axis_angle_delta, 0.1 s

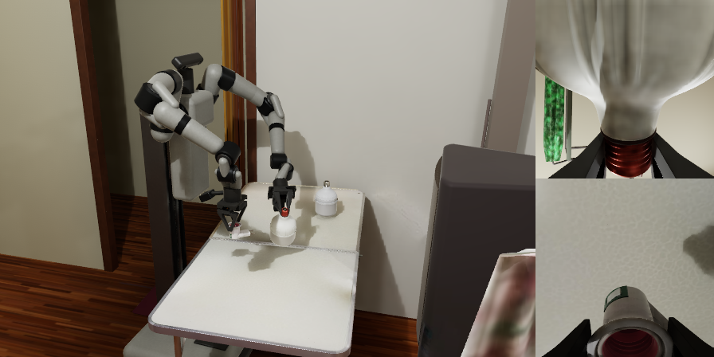R 314 -325 223, -1 0 -100, -1 100 0, 46. L 414 -91 192, 40 -77 -49, 88 47 -2, 25. Camera 922 -1650 914, -32 88 -34, 94 35 0

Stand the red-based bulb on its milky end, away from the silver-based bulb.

right position: 0.0 0.0 0.0; gripper: 0.0
left position: -1.0 -1.4 -0.6; rotation: -0.56 -0.31 -0.77 4.3; gripper: 0.0
